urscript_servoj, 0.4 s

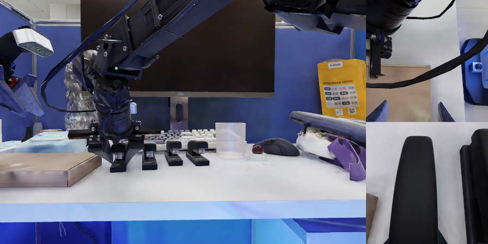R joints 48 154 140 -40 25 30, 471 131 20, 64 10 -76, 18 -98 2, 31. L joints 9 110 89 -74 43 99, 355 244 118, 1 -70 -71, -100 -4 2, 46. Camera -32 -5 117, 100 1 -4, 1 -100 0
servoj([0.8346, 2.6939, 2.4364, -0.6924, 0.4345, 0.5301]) # right
rq_move(166) # right
servoj([0.1637, 1.9138, 1.5486, -1.2946, 0.7476, 1.7353]) # left
rq_move(122) # left

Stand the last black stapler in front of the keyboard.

servoj([0.8346, 2.6927, 2.4311, -0.6834, 0.4357, 0.5300]) # right
rq_move(128) # right
